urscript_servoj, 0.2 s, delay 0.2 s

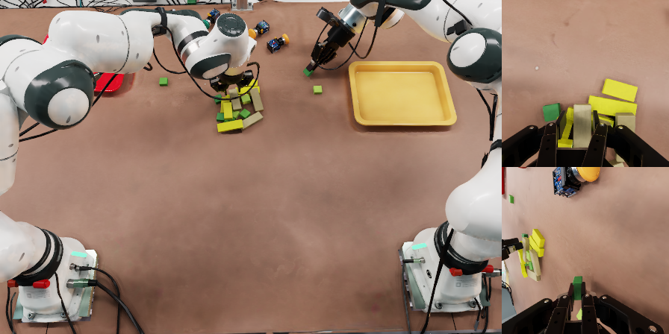R joints -12 66 35 -66 12 108 -26, 635 -233 39, -38 61 -69, 35 -60 -72, 14. L joints -35 44 -11 -89 27 137 -74, 544 44 46, 20 4 -98, 21 -98 1, 43. Camera -179 -14 1016, 41 0 -91, -2 -100 -1
servoj([-0.2046, 1.1518, 0.6155, -1.1536, 0.2043, 1.8851, -0.4616]) # right
rq_move(215) # right
servoj([-0.6166, 0.7667, -0.1954, -1.5534, 0.4780, 2.3833, -1.2916]) # left
rq_move(129) # left

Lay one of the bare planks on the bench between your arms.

servoj([-0.1904, 1.1884, 0.6123, -1.1130, 0.2006, 1.8882, -0.4683]) # right
rq_move(254) # right
servoj([-0.6430, 0.8035, -0.1687, -1.5192, 0.5033, 2.3948, -1.3131]) # left
rq_move(130) # left
